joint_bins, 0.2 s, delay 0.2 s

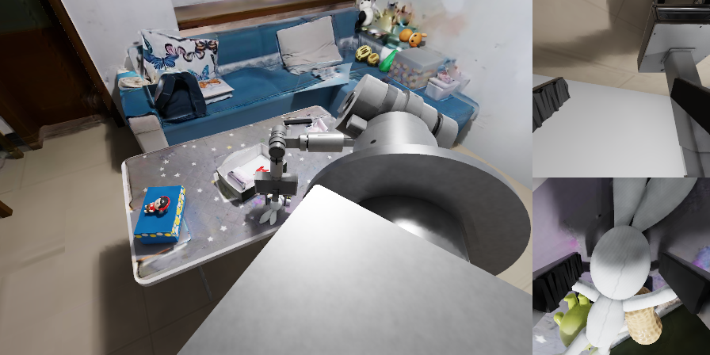R joints 107 -26 -119 -91 58 85 -91, 402 -581 34, 0 0 -100, 85 53 0, 71. L joints 9 77 -138 13 42 119 -16, 542 450 161, -73 0 -68, 0 -100 0, 96. Torso joints 144. Base. Head -52 48. Camera 40 -49 918, 41 -53 -75, -80 -60 -1

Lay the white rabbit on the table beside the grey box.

128 128 128 128 128 128 128 188 128 128 128 128 128 128 128 255 128 128 128 128 128 128
